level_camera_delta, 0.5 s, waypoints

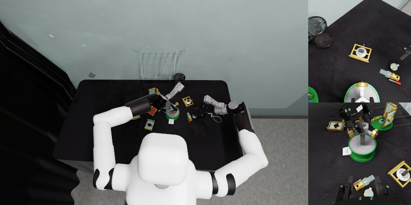R 282 1136 577, -80 57 19, 24 0 97, 44. L 127 1123 616, 41 83 37, 67 0 -74, 30. Camera 1249, 0 87 50, 100 0 0

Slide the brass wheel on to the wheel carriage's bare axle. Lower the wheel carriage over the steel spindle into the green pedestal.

R499500500500500500501 L501511499501500500470
